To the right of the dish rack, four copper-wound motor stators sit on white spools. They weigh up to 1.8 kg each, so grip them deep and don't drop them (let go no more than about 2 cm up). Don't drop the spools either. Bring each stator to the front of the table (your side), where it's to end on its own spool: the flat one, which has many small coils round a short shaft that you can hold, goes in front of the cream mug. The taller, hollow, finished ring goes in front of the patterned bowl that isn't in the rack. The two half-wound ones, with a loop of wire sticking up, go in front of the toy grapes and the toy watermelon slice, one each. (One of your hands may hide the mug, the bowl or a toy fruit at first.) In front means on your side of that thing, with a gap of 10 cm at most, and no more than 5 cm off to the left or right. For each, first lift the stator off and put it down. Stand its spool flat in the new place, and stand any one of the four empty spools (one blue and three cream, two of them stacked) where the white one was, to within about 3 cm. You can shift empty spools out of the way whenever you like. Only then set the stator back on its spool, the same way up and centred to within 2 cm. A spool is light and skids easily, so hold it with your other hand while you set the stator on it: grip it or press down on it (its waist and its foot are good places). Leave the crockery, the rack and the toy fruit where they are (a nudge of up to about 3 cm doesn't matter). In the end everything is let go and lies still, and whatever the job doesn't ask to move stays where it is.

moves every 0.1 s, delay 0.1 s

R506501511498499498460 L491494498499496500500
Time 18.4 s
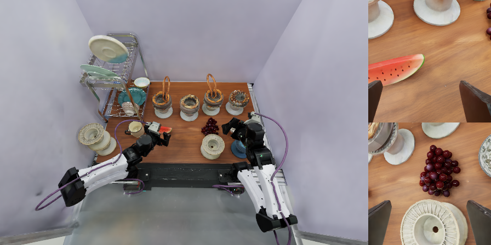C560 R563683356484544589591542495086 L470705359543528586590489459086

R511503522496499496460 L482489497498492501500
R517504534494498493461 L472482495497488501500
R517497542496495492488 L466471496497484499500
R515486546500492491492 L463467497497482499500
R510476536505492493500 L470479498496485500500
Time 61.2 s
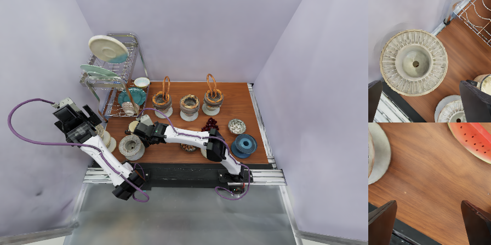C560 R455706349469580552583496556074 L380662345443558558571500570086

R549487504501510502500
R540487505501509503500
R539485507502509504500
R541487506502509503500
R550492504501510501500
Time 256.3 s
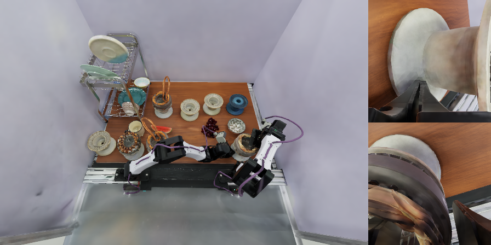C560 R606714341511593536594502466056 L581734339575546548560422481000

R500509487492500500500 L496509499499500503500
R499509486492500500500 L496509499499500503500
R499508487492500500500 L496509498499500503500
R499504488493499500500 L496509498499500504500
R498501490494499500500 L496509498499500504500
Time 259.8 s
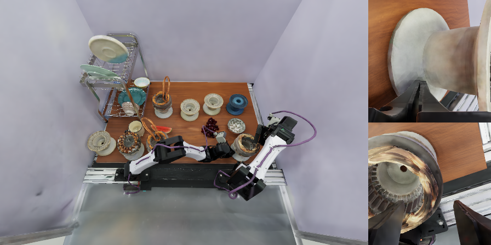C560 R605695338515590542594500467057 L581734339575546548560422481000

R493484500509506496500 L475470509505502504500
R491480500512508496500 L468461516506502506500
R490479500512509496500 L469451523507502504500
R490480501511509497500 L472439530508502501500
R490481502511508497500 L474435532508503499500
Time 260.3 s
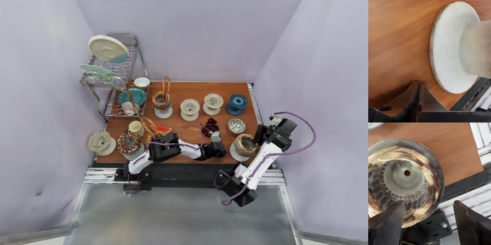C560 R602689337523582552592498461057 L567737341568557547572434477000

R492482501510510496500 L478429532509504498500
R496488500507508497500 L493429524508503492500
R500493501504507499500 L509429516508502487500
R504498501502506500500 L522430510508501482500
R505501501500505500500 L528429507507501480500
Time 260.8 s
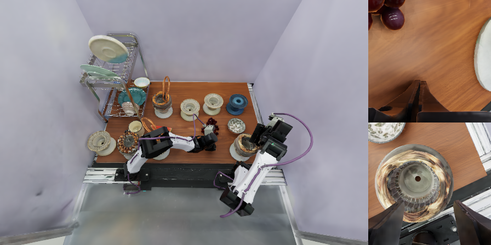C560 R598683337529575560590500457057 L553737349558567546581448474000

R505501501500504500500 L529428507507500479500
R505501501500504500500 L529428507507500479500
R504501502 L529429508507500479500
R504501502 L527434507506500480500
R503500502 L524444508506500483500
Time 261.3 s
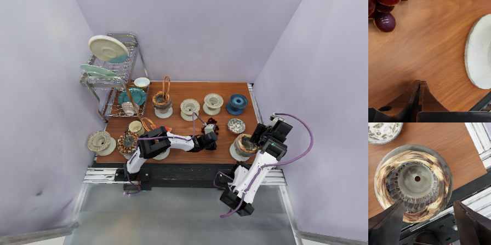C560 R599683337530575559589501454057 L554732349561565546579446472000

R501496502502501498500 L508454514505501490540
R498493502504502497500 L490468520505502498540
R496490501506503496500 L474477526505503505540
R496490500505502496500 L474487524503502506520
R499492499504502497500 L468493526503503509516
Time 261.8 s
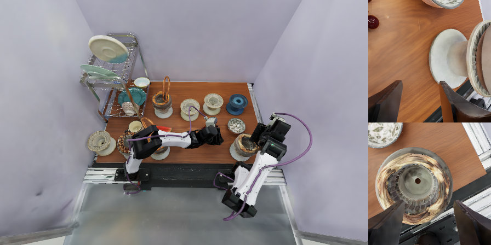C560 R598682337533573560588500452057 L555715353568555548573440466044

R501495500502502499500 L465499523502505512508
R501496500 L460501525502506514500
R500496501 L467501520501505511500
R500496501 L467498522501505511500
R500496501 L467498521501506512500
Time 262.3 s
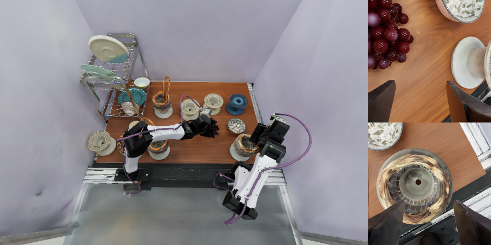C560 R598681337534572560587500450057 L543710363563561548578450462056

R500496500 L463496524501507513500
R500497500 L471494520502505509500
L469492522502505509500
L468493522502506510500
L464493525501508512500
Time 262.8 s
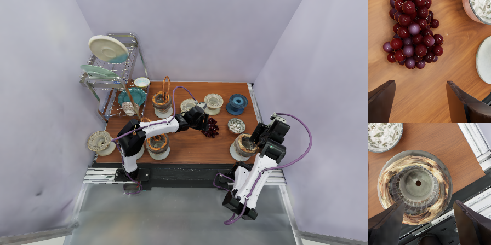C560 R598680337535571561587500450057 L532708371558567546581460457056

L471495521501506509500
L467495522500506509500
L467495520500507510500
L463493522500509511500
L470494519500507509500
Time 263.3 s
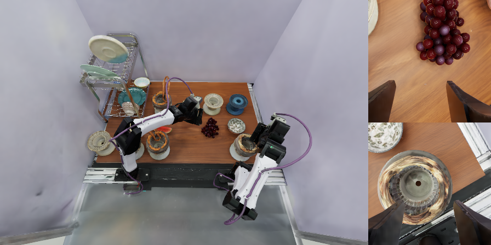C560 R598680337535571561587500450057 L521704379553573544582470451056

L467496520499507509500
L466498518498508510500
L463496521498509511500
L470500517498507509500
L467505518497507511500
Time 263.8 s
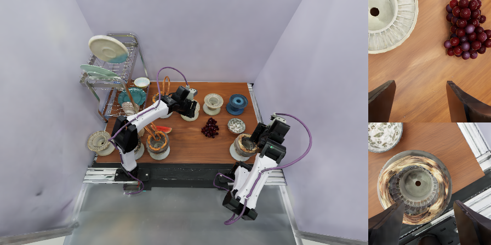C560 R598680337535571561587500450057 L509697388549576543580479444056

L466511516495508512500
L462510520495509513500
L469514518495507511500
L466517518494507511500
L466518516493508512500
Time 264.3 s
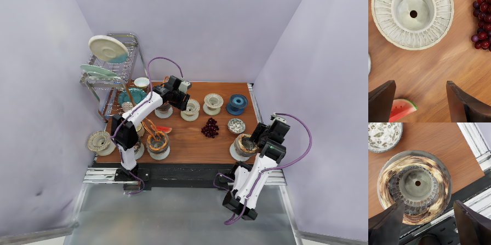C560 R598680337535571561587500450057 L496692397544579542579489439056

L463515520493509512500
L469515517493507510500
L467517516493507510500
L469520512492508509500
L471520513492508508500
